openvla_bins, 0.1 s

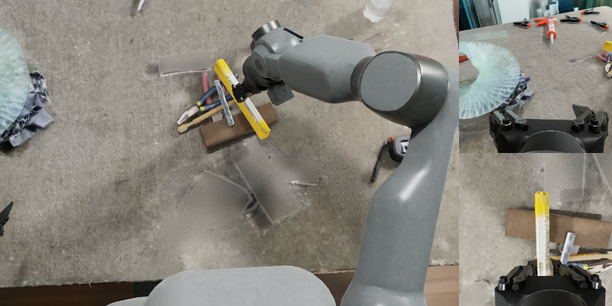R 30 -133 1309, -19 16 97, -84 47 -25, 22. L -483 89 1103, 28 -61 74, 94 34 -7, 89. Camera 1311, 0 -22 -97

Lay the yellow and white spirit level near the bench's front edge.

128 123 112 128 128 128 0 128 128 128 128 128 128 255
